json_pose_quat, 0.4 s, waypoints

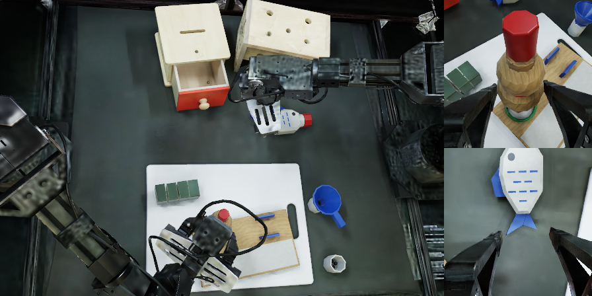R 94 -52 64, 1 -33 -94, -99 -11 3, 56. L -160 76 116, 62 -53 -57, -59 -80 10, 52. Camera -252 200 863, 32 -18 -93, -6 -98 17
{"right": {"position": [0.094, -0.052, 0.064], "rotation": [0.121, 0.737, -0.654, 0.117], "gripper": 0.056}, "left": {"position": [-0.160, 0.076, 0.116], "rotation": [0.187, 0.849, -0.255, 0.423], "gripper": 0.052}}

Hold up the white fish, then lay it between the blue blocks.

{"right": {"position": [0.094, -0.052, 0.065], "rotation": [0.120, 0.737, -0.655, 0.116], "gripper": 0.054}, "left": {"position": [-0.169, 0.073, 0.093], "rotation": [0.166, 0.833, -0.272, 0.453], "gripper": 0.039}}
